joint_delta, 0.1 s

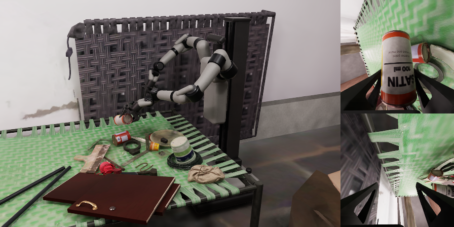R joints -72 89 -89 -109 -84 -26 -12, 360 -374 194, 48 -1 -88, 4 100 1, 89. L joints -47 12 -67 -88 -24 53 -27, 571 -62 162, 68 -18 -71, -71 6 -70, 67. Camera 917 1699 848, -32 -88 -34, -94 34 0

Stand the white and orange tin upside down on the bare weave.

R500500500500500500500499 L453484455530463453473482
